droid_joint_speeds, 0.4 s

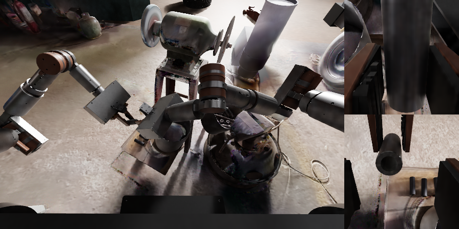R joints -27 89 28 -106 37 80 35, 455 103 421, 35 67 -66, 89 -46 0, 39. L joints -126 -66 127 -114 -79 94 42, 485 176 364, -30 -56 -77, -89 46 1, 21. Torso joints 232. Base. Camera 156 -2 856, 59 1 -81, 0 -100 -1

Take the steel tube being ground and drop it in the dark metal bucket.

[-0.03, 0.05, -0.05, 0.11, -0.08, -0.09, -0.02, 0.47, 0.00, 0.00, 0.00, 0.00, 0.00, 0.00, 0.00, 0.78, 0.000, 0.000, 0.000, 0.000]
